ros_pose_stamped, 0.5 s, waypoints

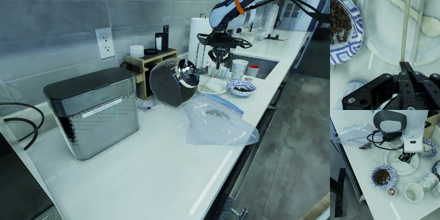R 733 -102 111, 10 -12 -99, 80 60 1, 4. Camera 89 559 400, 74 -38 -55, -46 -89 0
pose: {position: {x: 0.7328, y: -0.1019, z: 0.1107}, orientation: {x: 0.447, y: 0.891, z: -0.032, w: 0.073}}
gripper: {position: 0.0036}

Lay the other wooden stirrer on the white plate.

pose: {position: {x: 0.7447, y: -0.0995, z: 0.0460}, orientation: {x: 0.460, y: 0.884, z: -0.042, w: 0.075}}
gripper: {position: 0.0002}
